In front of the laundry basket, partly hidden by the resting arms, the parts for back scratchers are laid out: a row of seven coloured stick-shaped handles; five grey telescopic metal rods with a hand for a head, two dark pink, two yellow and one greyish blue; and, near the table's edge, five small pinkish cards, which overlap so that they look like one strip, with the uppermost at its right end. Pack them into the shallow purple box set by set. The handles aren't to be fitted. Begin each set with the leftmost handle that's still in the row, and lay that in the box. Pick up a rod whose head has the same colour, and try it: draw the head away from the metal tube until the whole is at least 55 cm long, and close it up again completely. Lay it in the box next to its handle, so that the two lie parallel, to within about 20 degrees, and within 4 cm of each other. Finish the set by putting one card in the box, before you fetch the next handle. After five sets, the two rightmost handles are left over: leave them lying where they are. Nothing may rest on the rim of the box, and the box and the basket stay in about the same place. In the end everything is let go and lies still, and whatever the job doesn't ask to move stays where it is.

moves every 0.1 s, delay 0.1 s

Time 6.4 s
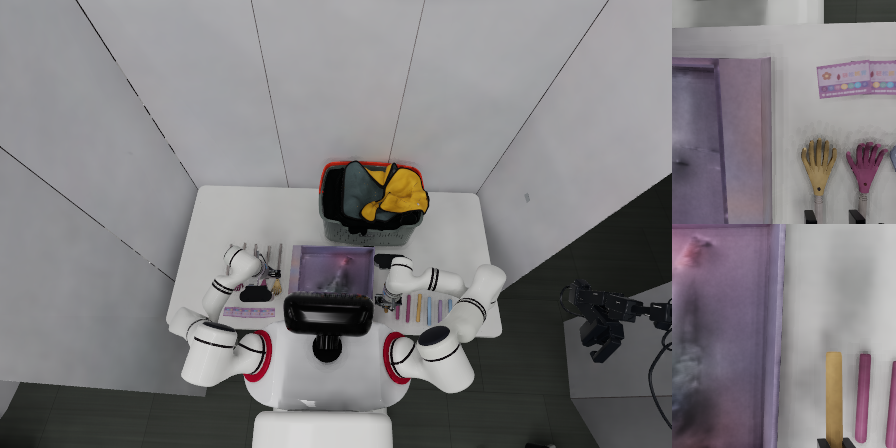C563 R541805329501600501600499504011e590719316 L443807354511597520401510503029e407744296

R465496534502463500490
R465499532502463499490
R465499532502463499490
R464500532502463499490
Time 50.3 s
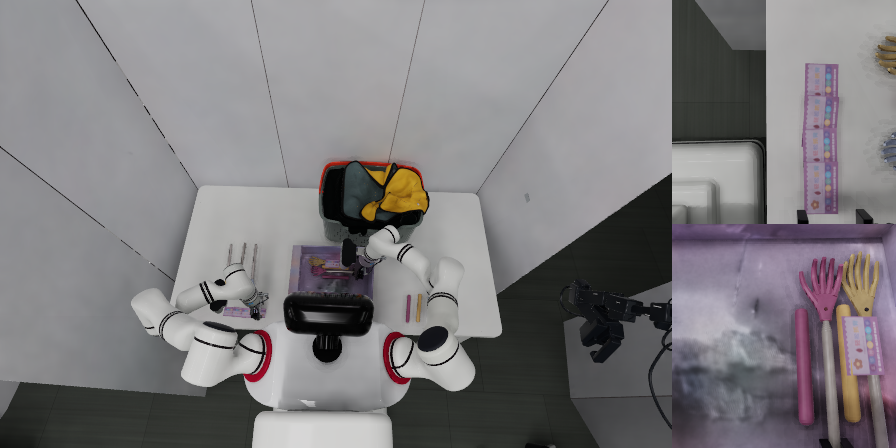C563 R517823363476597502504499600008e569728323 L433815326501600499503501600041e388725300

L498500499
hold
hold
hold
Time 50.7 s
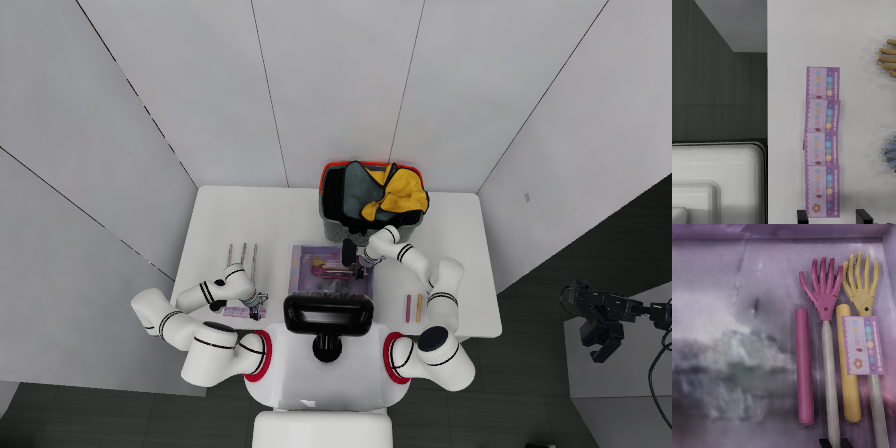C563 R517823363476597502504499600008e569728323 L433815326500600499503501600041e388725300

R500500500500500500518 L500507500
R500499500500500500518 L500513500
R503488500500500500514 L501520500
R505477500 L501524500
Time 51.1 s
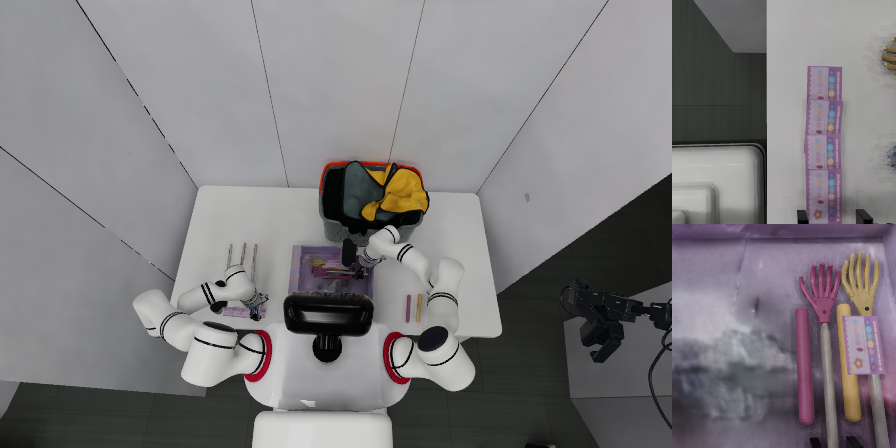C563 R517822363477597502504499600024e570727323 L432819326500600499503501600041e388726299

R510456501 L501518499
R515441500 L502509499
R514450503 L502504500
R510465503
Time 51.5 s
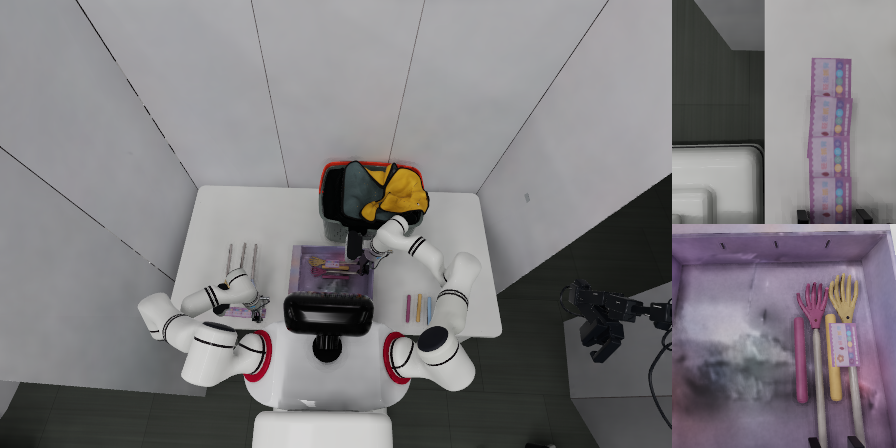C563 R521805362476597502504499600025e578720324 L432825326500600499503501600041e390729298

R504483501
R500493501
R499498500
R498499500
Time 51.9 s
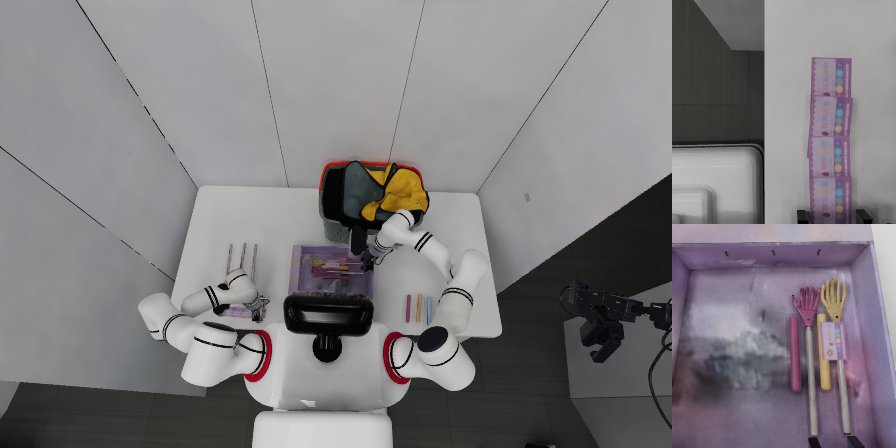C563 R523799363477597502504499600025e581717325 L432825326500600499503501600041e390729298

R498499500
R498499500
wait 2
R504500496499505499500 L501501500501499500480
R509502492498510499500 L501501500501499500480
R522506483495520497500 L501501498499500499488
R531509476493530495500 L501500498499500499490
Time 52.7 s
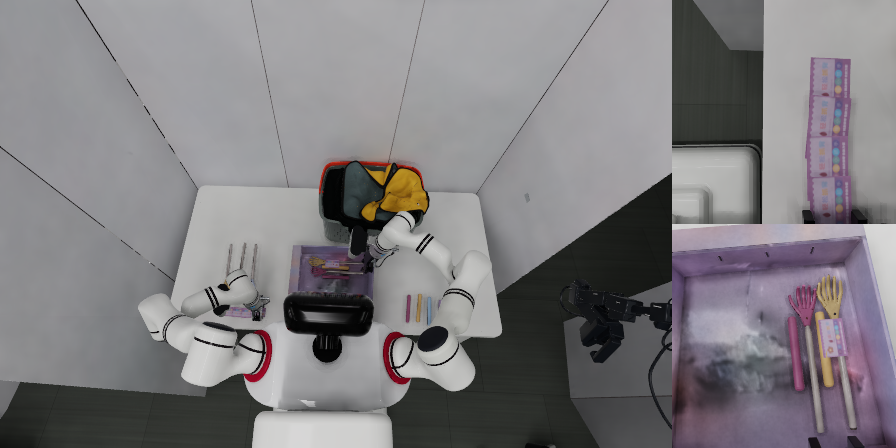C563 R525799360478597502517502599025e583717323 L432825326500600500502500600033e390729297

R536510473493533494500 L501491499500500500490
R538510471494535494500 L501482499500500500490
R538510470494536494500 L500462503
R538510471495536495500 L500447503
